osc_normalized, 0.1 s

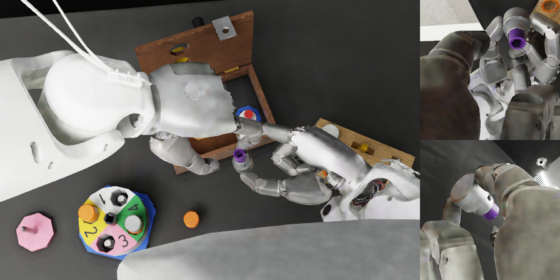R 345 -26 228, -1 95 -31, -100 0 5, 26, tips -46 -81 195, -45 -114 195, -22 -77 97, -3 -81 91, 17 -86 82. L 349 1 289, -19 -23 -95, 49 -86 11, 33, tips -44 81 195, -43 122 196, -17 81 98, 1 83 91, 21 85 83. Camera 196 38 899, 27 -3 -96, -10 -99 0

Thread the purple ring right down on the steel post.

[0.000, 0.000, 0.000, 0.000, 0.000, 0.000, 1.00, 0.000, 0.000, 0.000, 0.000, 0.000, 0.000, 0.000, 0.000, 0.000, 0.000, 0.000, 0.000, 0.000, 0.000, 0.000, 0.002, -0.006, -0.002, 0.000, 0.000, 0.000, 0.35, 0.000, 0.000, 0.000, 0.000, 0.000, 0.000, 0.000, 0.000, 0.000, 0.000, 0.000, 0.000, 0.000, 0.000, 0.000]
